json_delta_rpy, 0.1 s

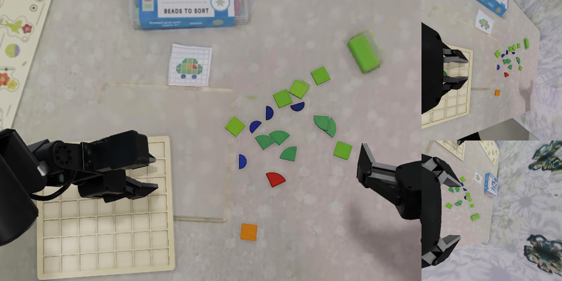R 358 -222 225, 80 14 -58, 17 -99 -1, 107. L 335 138 56, 7 -59 -80, -99 -12 0, 36. Camera 154 34 1085, 22 0 -97, 1 -100 0

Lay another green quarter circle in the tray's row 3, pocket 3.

{"left": {"position": {"x": 10.4, "y": -31.0, "z": 0.5}, "rotation": {"roll": -1.4, "pitch": -0.5, "yaw": 1.6}}}
